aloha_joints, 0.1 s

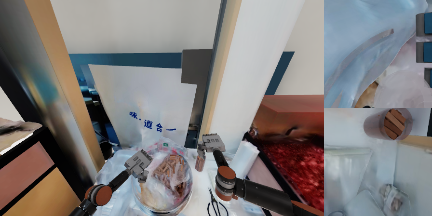R joints 140 -84 12 70 -34 -72 -99, 643 -302 241, -6 -16 -99, -74 67 -7, 94, tips -100 -48 145, -135 -161 144, -106 -178 141, -76 -192 139. L joints -95 -91 -67 85 -37 -13 -120, 560 138 152, 13 34 -93, 99 -7 11, 54, tips -101 58 140, -112 136 143, -76 137 136, -48 149 131. Torso joints 483. Base. Camera 116 -1 846, 90 1 -44, 0 -100 -1
[-1.660, -1.596, -1.171, 1.485, -0.649, -0.228, -2.090, 0.37, -0.101, 0.058, 0.140, -0.112, 0.136, 0.143, -0.076, 0.137, 0.136, -0.048, 0.149, 0.131, 2.445, -1.470, 0.216, 1.230, -0.597, -1.260, -1.732, 0.67, -0.100, -0.048, 0.145, -0.135, -0.161, 0.144, -0.106, -0.178, 0.141, -0.076, -0.192, 0.139, 0.483, 0.000, 0.000, 0.000]

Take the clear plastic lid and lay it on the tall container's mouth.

[-1.644, -1.620, -1.198, 1.514, -0.639, -0.263, -2.081, 0.37, -0.101, 0.058, 0.140, -0.113, 0.137, 0.143, -0.076, 0.138, 0.137, -0.048, 0.150, 0.131, 2.445, -1.470, 0.216, 1.230, -0.597, -1.260, -1.732, 0.69, -0.100, -0.048, 0.145, -0.134, -0.161, 0.144, -0.106, -0.178, 0.141, -0.076, -0.192, 0.139, 0.483, 0.000, 0.000, 0.000]
